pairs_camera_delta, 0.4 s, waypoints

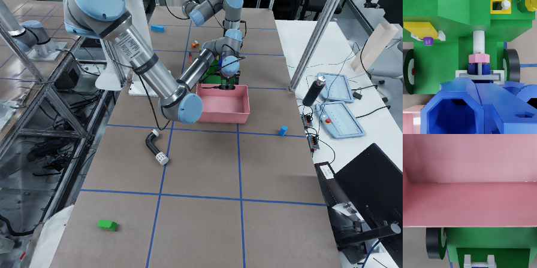R 146 -347 1226, 5 -14 99, -100 -6 4, 61. L 150 -435 1172, 0 56 83, 100 6 -4, 44. Camera 1012, 0 -57 -82

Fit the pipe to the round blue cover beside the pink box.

R: position x=-1 y=-3 z=-37 rotation rx=+0.1 ry=+0.1 rz=+0.1 grip=-1 | L: position x=+1 y=-18 z=-28 grip=+1
